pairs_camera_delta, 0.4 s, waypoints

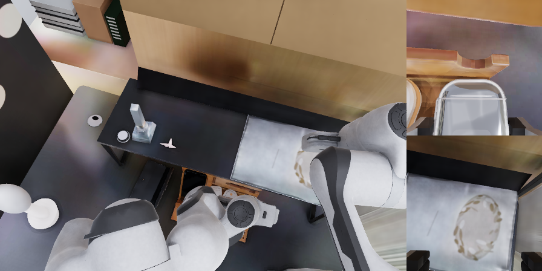R 334 37 763, 1 21 98, 100 9 -3, 78. L 155 245 1042, 21 16 96, 95 20 -24, 55. Camera 1133, 1 -43 -90

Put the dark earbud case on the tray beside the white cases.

R: grip=+1 | L: position x=+3 y=-1 z=-1 rotation rx=+0.1 ry=+0.6 rz=-0.3 grip=-5
